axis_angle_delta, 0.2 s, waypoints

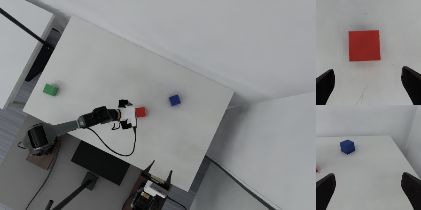R 179 -305 155, 97 -5 -24, -5 -100 0, 89. L 340 -50 83, 24 -37 -90, -83 -56 1, 89. Camera 368 -199 1325, 6 4 -100, 44 -90 -1

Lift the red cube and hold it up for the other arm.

left position: 1.3 -1.3 -2.7; rotation: -0.46 -0.68 0.57 0.4
